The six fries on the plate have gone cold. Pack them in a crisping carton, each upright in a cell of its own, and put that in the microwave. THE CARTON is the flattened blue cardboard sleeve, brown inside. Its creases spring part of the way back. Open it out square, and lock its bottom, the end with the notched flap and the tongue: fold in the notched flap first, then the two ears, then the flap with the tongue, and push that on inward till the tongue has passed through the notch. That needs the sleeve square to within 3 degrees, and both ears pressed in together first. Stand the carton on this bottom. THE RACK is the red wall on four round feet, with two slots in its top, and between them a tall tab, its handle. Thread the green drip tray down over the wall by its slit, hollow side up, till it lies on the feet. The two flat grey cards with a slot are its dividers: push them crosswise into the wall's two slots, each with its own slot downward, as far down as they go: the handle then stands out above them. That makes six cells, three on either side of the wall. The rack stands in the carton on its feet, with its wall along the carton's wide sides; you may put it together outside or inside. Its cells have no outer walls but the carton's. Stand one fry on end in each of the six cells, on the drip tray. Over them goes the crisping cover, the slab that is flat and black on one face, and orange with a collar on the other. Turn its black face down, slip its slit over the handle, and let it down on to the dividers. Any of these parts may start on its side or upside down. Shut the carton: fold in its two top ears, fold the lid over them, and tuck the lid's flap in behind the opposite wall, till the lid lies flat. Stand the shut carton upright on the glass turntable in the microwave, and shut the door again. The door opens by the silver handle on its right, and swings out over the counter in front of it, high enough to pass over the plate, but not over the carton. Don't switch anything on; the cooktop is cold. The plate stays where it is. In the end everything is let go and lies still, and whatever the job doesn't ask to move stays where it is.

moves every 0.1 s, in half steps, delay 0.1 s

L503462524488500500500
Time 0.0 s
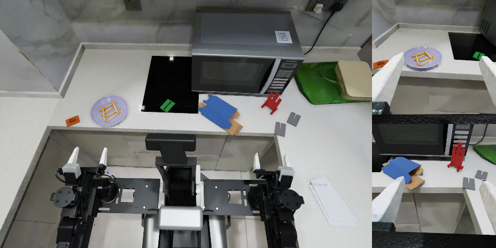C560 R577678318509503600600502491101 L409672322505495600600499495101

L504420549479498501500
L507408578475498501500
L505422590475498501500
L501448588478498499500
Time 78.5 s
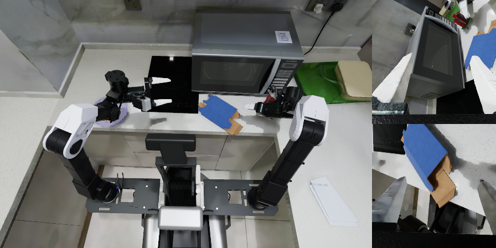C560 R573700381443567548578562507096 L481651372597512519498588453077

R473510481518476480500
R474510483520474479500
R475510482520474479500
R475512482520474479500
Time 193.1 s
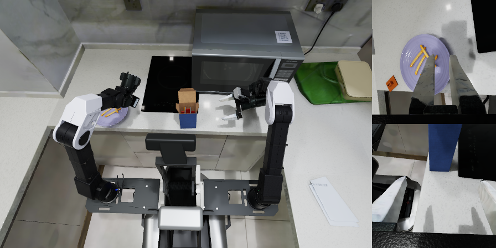C560 R537693379406534498498500600096 L427687395477572565585547478020

L460526496512468481500
L460530496512468481500
L462532495512468481500
L462532495512468481500
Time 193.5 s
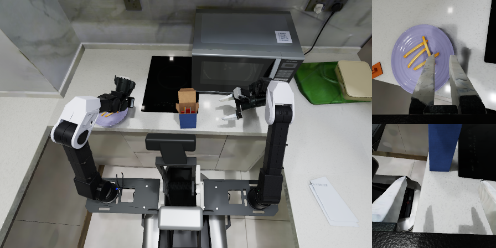C560 R537693379406534498498500600096 L419692395471570566594533506020

L464536494511468479500
L464536494512468481500
L466538494511470484500
L472538496510474485500
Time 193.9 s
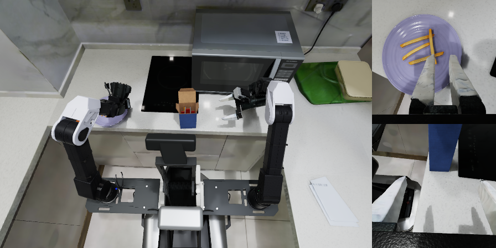C560 R537693379406534498498500600096 L413697394467569565594519527020

L479530496507480489500
L485524498507484491500
L488520500505488492500
L491518501503490493500
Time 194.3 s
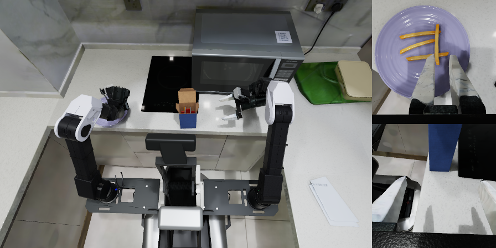C560 R537693379406534498498500600096 L409703394464568564590508542020

L491516501504490495500
L493514500504490495500
L493516500504490495500
L491514501504492495500
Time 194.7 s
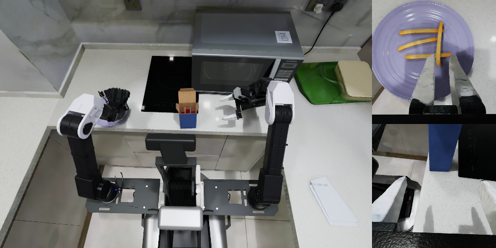C560 R537693379406534498498500600096 L407707394462568563587503549020

L495510499502494496500
L496504498
hold
hold
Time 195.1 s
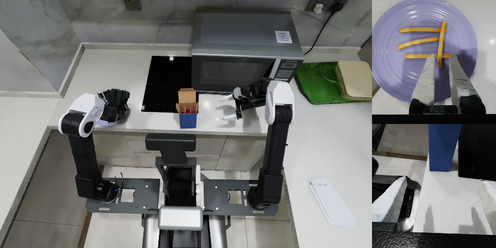C560 R537693379406534498498500600096 L406708394461568563586501552020

L496520505503500501500
L492534510504502502500
L489542504502500503500
L492534502
L495526503
